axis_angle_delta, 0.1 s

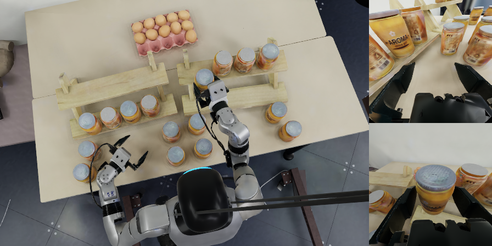R 398 -86 207, 93 25 -27, 25 -97 -2, 64. L 257 176 57, 63 -72 -30, -77 -63 -10, 82. Camera 12 48 1270, 24 -4 -97, -17 -99 0

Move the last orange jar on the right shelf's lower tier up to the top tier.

right position: 1.0 0.7 -0.2; rotation: -0.09 0.01 -1.00 9.6; gripper: 2.2
left position: 0.0 0.0 0.0; rotation: -0.99 -0.06 0.16 0.1
